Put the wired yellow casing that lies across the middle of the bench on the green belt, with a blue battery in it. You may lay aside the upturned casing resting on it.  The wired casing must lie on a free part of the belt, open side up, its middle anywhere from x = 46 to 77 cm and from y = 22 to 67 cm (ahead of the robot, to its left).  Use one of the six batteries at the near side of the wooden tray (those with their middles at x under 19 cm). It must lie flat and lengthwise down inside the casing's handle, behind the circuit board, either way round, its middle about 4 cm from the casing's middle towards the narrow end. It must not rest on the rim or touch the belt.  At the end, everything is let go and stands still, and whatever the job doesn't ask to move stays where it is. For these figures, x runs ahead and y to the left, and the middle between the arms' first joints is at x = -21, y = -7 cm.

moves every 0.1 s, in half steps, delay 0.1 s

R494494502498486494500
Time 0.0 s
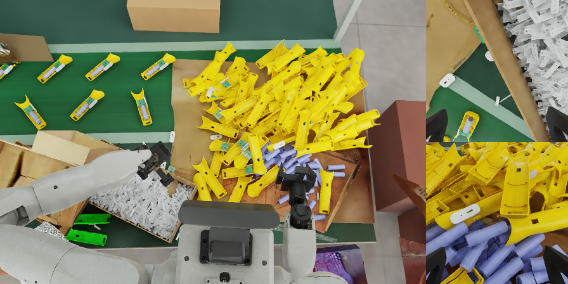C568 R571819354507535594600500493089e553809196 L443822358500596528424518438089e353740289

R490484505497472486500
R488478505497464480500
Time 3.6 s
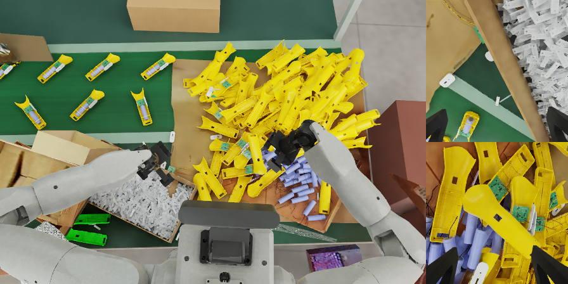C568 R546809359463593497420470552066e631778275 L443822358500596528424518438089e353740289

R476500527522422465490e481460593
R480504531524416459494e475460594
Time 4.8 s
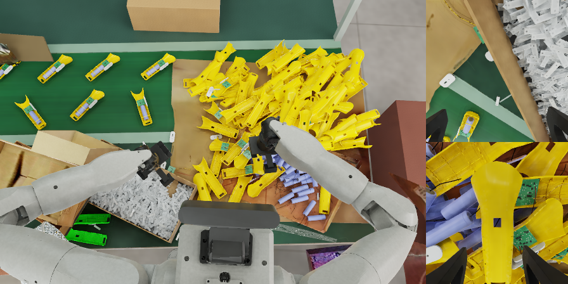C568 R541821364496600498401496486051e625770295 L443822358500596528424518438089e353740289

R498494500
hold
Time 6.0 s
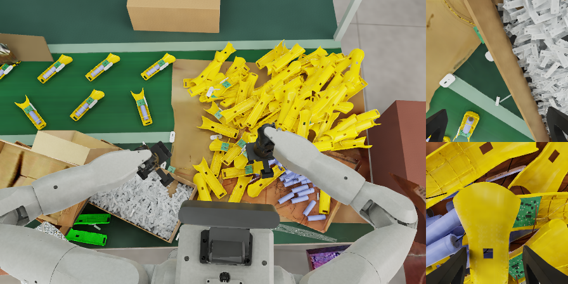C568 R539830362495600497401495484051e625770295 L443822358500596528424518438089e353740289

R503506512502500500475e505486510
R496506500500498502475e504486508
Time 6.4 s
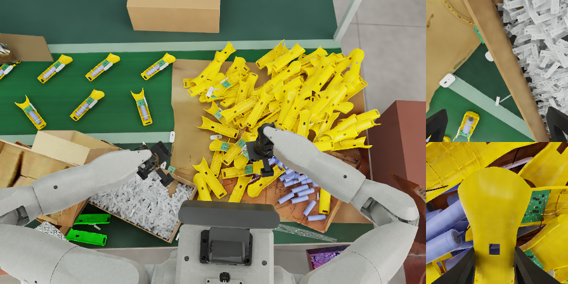C568 R539830364496600499401495484034e626768297 L443822358500596528424518438089e353740289

R502502500500500500493
R500502500500500500493
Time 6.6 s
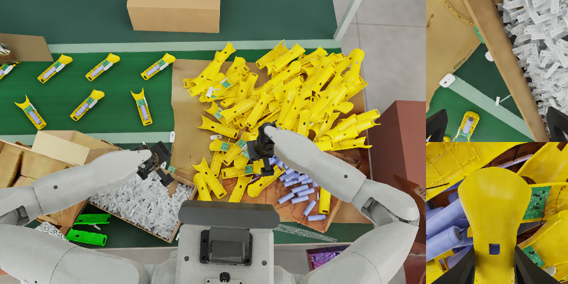C568 R539830365495600499401495484034e626767297 L443822358500596528424518438089e353740289

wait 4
R500476500 L516488501496510502500
R500452500 L532476504492522504500
R510432495 L561454510488538507500
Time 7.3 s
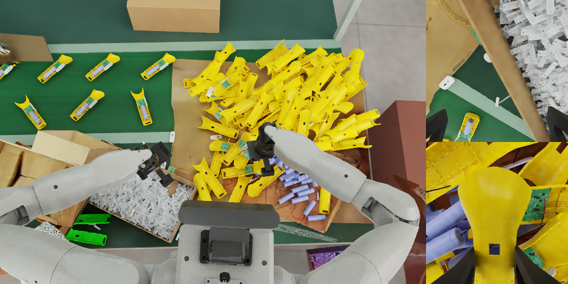C568 R540829364496600498401495485034e626767297 L444821357499597525421515441089e354740291

R516422495504504500490e535434512 L581438515486548507500
R545448473502510498490e555432485 L595426520485556509500
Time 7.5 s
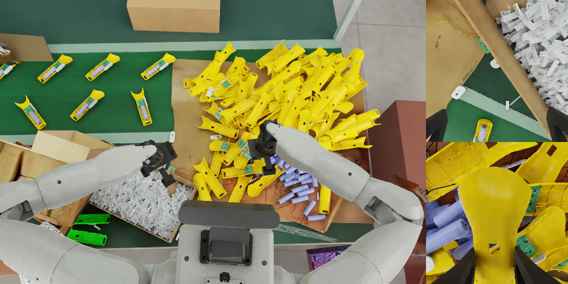C568 R540822363496600498401495485034e628763298 L449817357500598520413509452089e357740296

R570470456502516496490e566440456 L603424522485560509500
R596488434502520496490 L609434518488564507500
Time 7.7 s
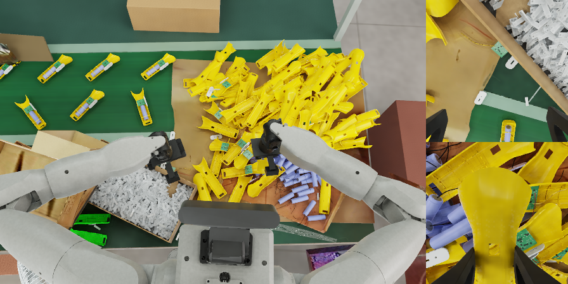C568 R544817361496600499401496488034e633757296 L458810358499599513405503470089e362740304

R609504417500524494490 L613442513492566504500
R619514411498524494490 L611462505496568500500
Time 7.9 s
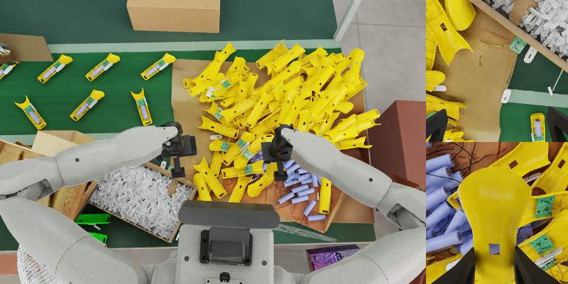C568 R552816355497600500400497495034e640753289 L468804360500600509400500492089e369739313

R625512412500526496490e575444377 L610476503500570498500
R638516422500528496490e571436374 L606496496506568494494
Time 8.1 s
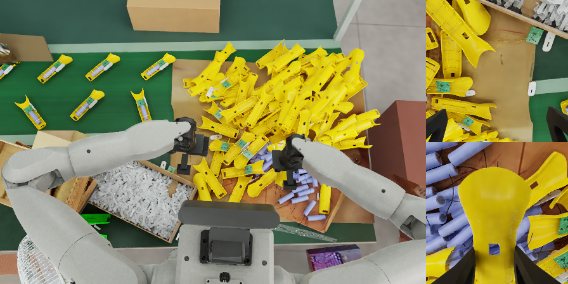C568 R561818348498600500400498502034e646749280 L478800360501600508401500516089e376739321

R648518425500530496490e564428368 L604506494509566489494
R660522432500530496490e556422368 L601518488511566485492
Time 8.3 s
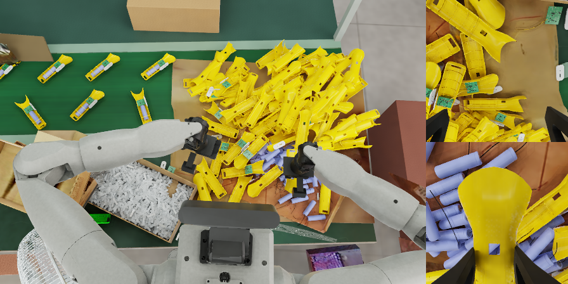C568 R571819342499600500400499509034e651745271 L489800360506599510408502539085e381740325

R669526436498530496490e548416371 L597528484511564485500
R677528439498532496490e541414377 L595536478511562485494
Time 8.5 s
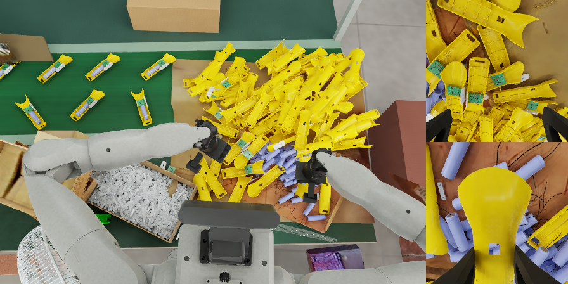C568 R582820338499600500401499516034e655740262 L499801360514598513420503560080e386743328

R679528445498532496490e531414386 L597536476511564483500e544494533
R681530449500532496490e524416398 L597536478511564483494e547454547
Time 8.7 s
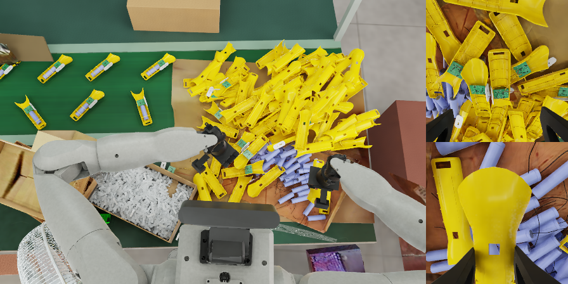C568 R593822334499600500403499524034e658734253 L508805358522597513435505576076e390746329

R677528451500530496490e515422411 L599526488515570483500e555442555
R660526458500526496490e510436431 L613518505523576479494e567454554
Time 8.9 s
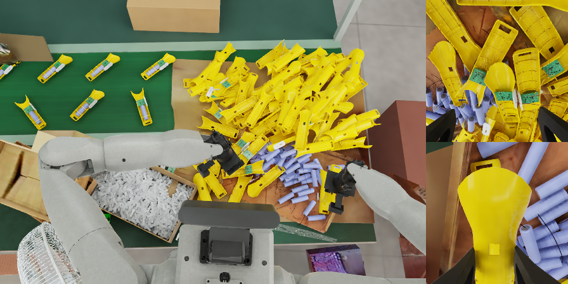C568 R608826329499600499406499533034e660727245 L514810354528596509448507585072e393745332

R641520472500524496490 L622530495521580479500e581466555
R585542483500514498490 L605560486515566485500e583494543
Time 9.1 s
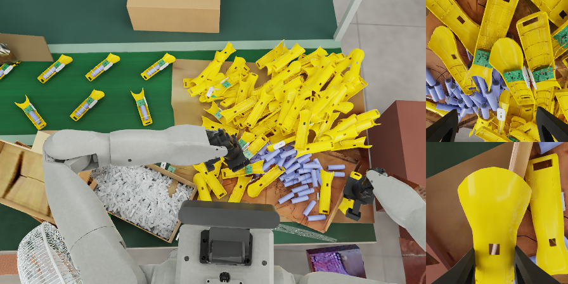C568 R625828326500600500409500542034e661721238 L523809356536593510464504593069e397741336

R545570477498506500490 L589576487510550491500e580518531
R511568485 L564568492506528496500e561532516
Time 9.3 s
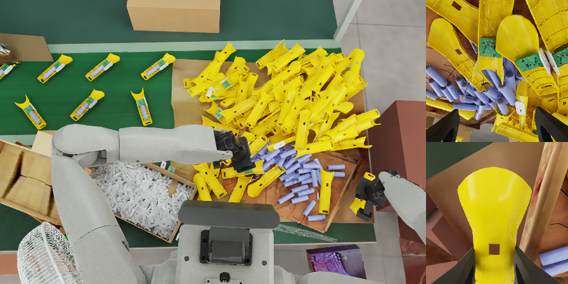C568 R634832324502600501411501546034e661719236 L531814356541591507481501598068e403741339

R498552500 L538548496502508500500
R494526504 L514522491
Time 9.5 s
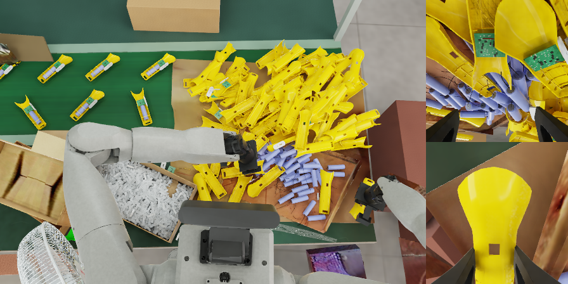C568 R635839322501600499411501546034e661721237 L537821355542590505489499599068e409744341

R492510504 L502508500
R494502502
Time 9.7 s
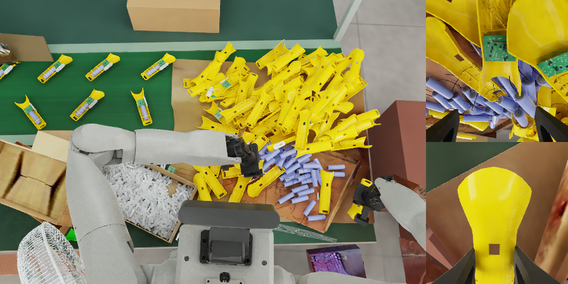C568 R634841322500600499411501546034e661723238 L538823354542591504490500599068e410745341

R496502502
hold
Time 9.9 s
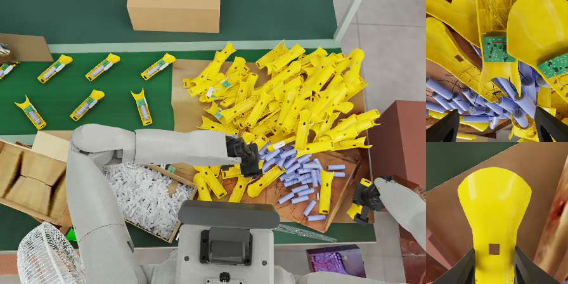C568 R634841323500600500411501546034e661723238 L538823354542591504490500599068e410745341

hold
R498512502 L506520502
R498526500 L512540503498500502500
R498530500 L518552503
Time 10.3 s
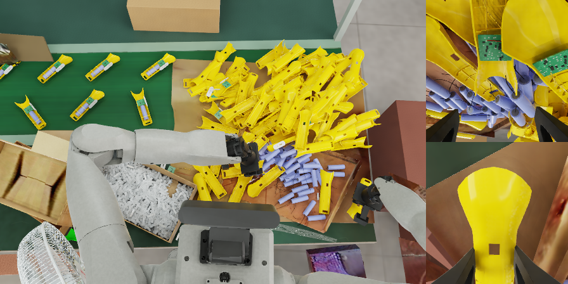C568 R634841323501600500411500546034e661723239 L538824356542590506489499599068e411746341

R494530498 L523558489e529554488
R496524498 L521542487e519554485
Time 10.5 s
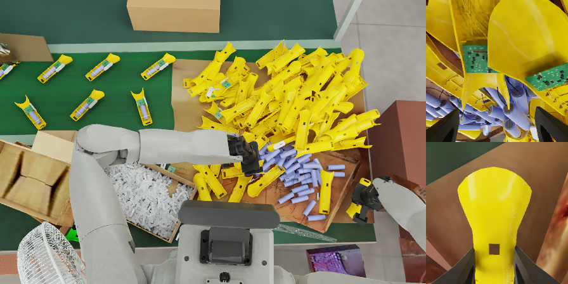C568 R634844324501600500411500546034e660725240 L539829357541591506488499599068e413749341

R498520500 L513536485
R498512498498500500514 L503522490496500502471
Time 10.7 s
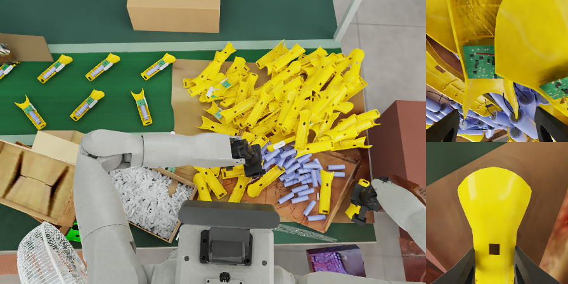C568 R634846324501600500411500546034e660726241 L541833356542591505489500599068e415753339

R498508496498500500514 L502506500498500502471
R496504498500500500511 L504498500500500500483
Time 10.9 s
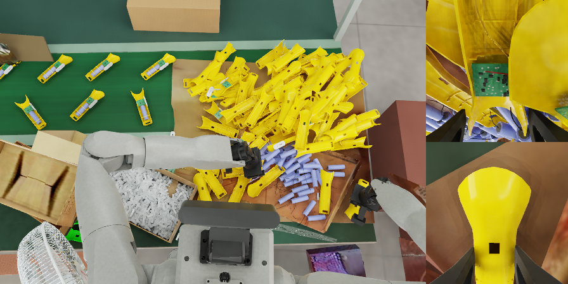C568 R634847324500600500411500546039e660726241 L541835355541591504489501599051e415755339

L502498500500500500492
L502498498500500500492
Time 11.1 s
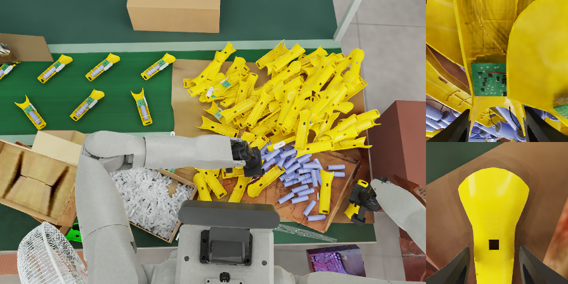C568 R634847324501600501411500546045e660727241 L541835355541591504489501599047e416755339

L502500498500500500492
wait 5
R500474500 L502502492
R500448500 L505504482
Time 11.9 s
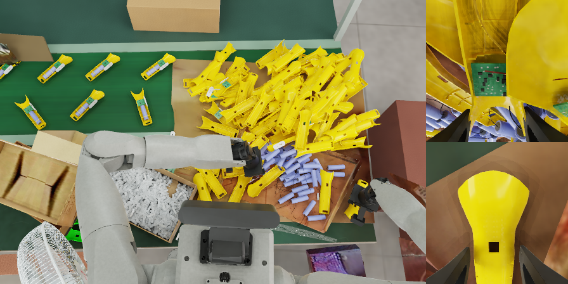C568 R634847323501600500411501546045e660726241 L541835355541591504489500599047e416755339

R502422500 L506504470
R512404507 L508504459
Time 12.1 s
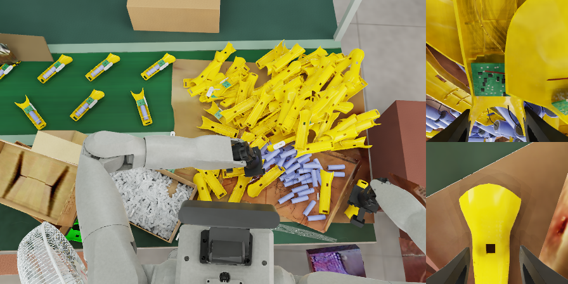C568 R632843322500600499411500546045e660724239 L542835355541591506488499599047e416755339

R514416505 L508498463e499526486
R510434501 L508490473e499522488
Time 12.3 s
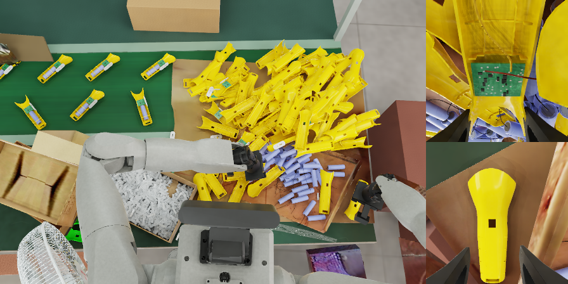C568 R633834323500600500411500546045e661720237 L542835351541591505489500599047e416757338

R506466502 L505478482
R504486500 L497472488
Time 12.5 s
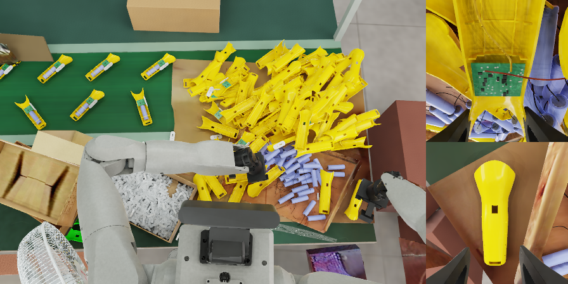C568 R634829323501600500411500546045e661718235 L544833349541591505489500599047e416759337

R502496500 L496456492
L496440504
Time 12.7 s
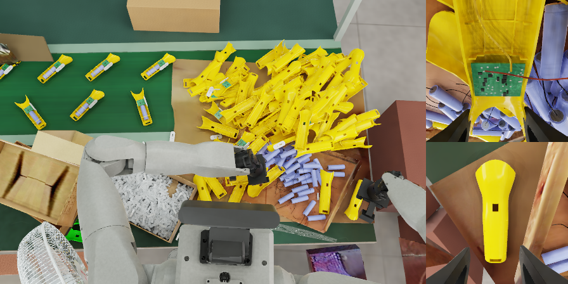C568 R634828323501600500411500546045e661717234 L544831346541591503490501599047e416759337

L489424515500496500490e483448519
L481414519500494502490e479426525
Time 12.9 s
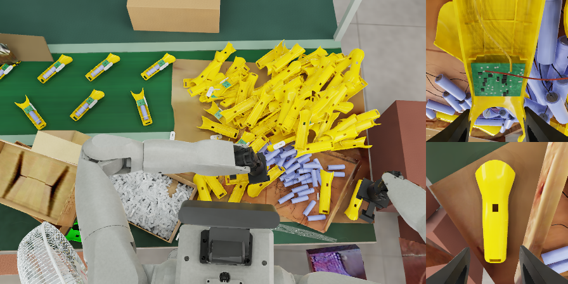C568 R634828323501600500411500546045e661717234 L544824346541591503489502599047e415756338

L450428543502484504490
L424450565502472506490
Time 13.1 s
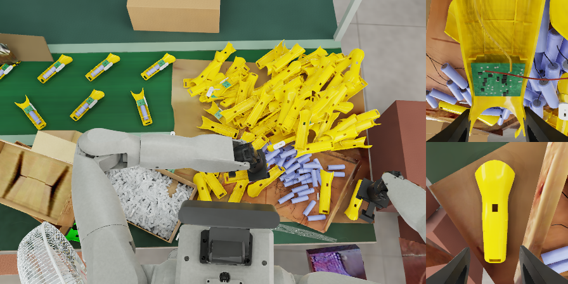C568 R634828323501600500411500546045e661717234 L542816347540592504486502599047e413750340

L394478574499462510490e427446488
L378494577495460512490e425450482
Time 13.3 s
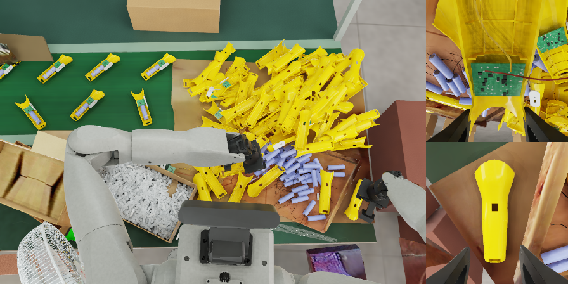C568 R634828323501600500411500546045e661717234 L535811354538592508475501597047e407745340

L383486585497460510490
L387478591499458510490
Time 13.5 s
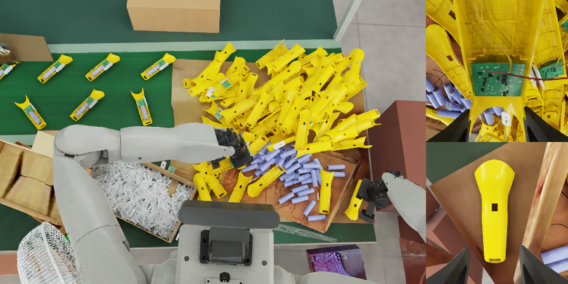C568 R634828323501600500411500546045e661717234 L523812360532594510462502593047e400741338

L387486589499456510490
L387494589498458508490
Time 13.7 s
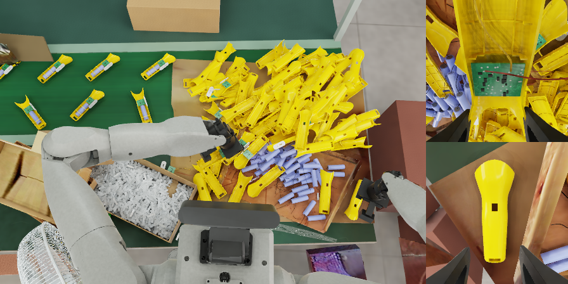C568 R634828323501600500411500546045e661717234 L513810369527595515449501586047e395738335

L389500589496458506490
L391502593496456504490
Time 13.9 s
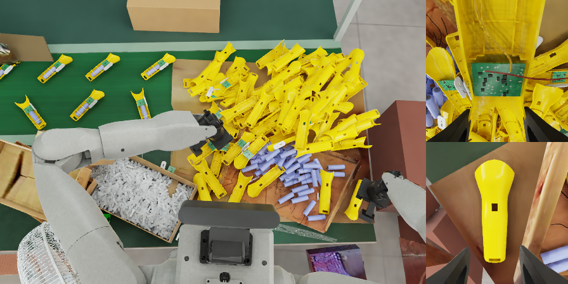C568 R634828324501600500411500546045e661717234 L503810377522596517438501578047e390737333

L396502600500456504490
L400506602500456502490
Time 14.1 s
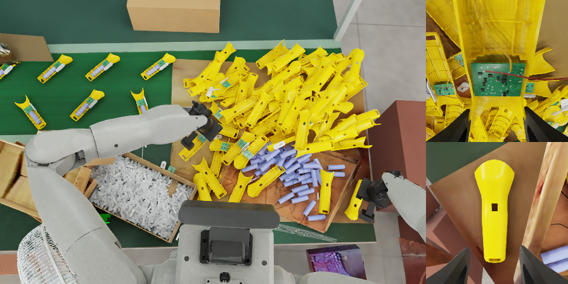C568 R634828324501600500411500546045e661717234 L493810386518597518427501568047e386736331

L404512602498456502490
L404514602498458502490
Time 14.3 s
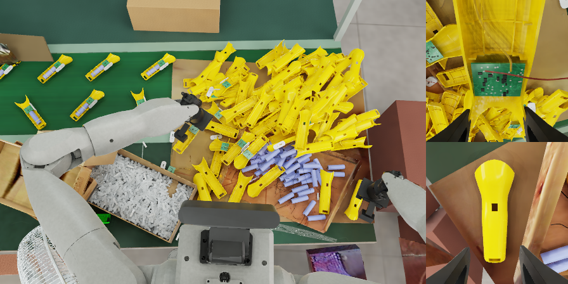C568 R634828324501600500411500546045e661717234 L483811395514597520417500556047e385735330

L406516602500458502490
L406514602500456500490
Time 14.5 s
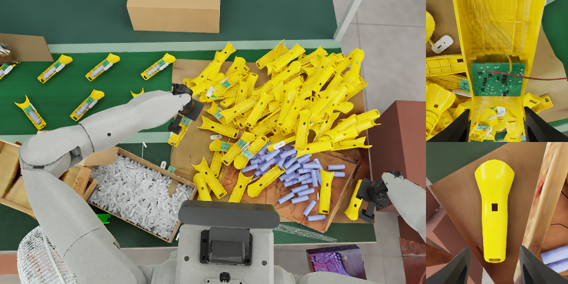C568 R634828323501600500411500546045e661717234 L474813405511597522410500544047e384735330

L406516600500456500490
L408518600500458502490e518522507
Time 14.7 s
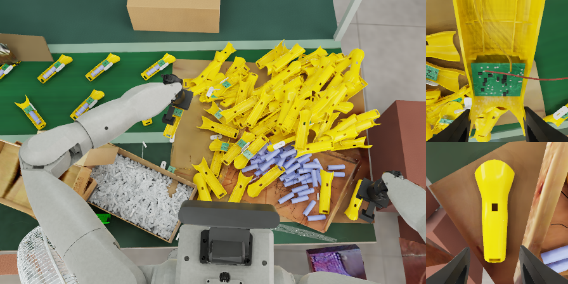C568 R634828323501600500411500546045e661717234 L464813416507597523404500529047e385735330

L413522595498460502490e529526512
L417528591496460500490
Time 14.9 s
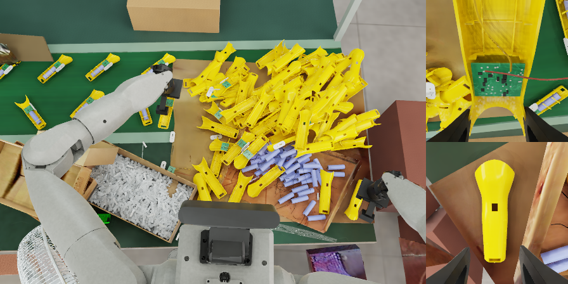C568 R634828323501600500411500546045e661717234 L455813427503597525401499515047e387737331

L419536585498462500490
L423538583500464502490
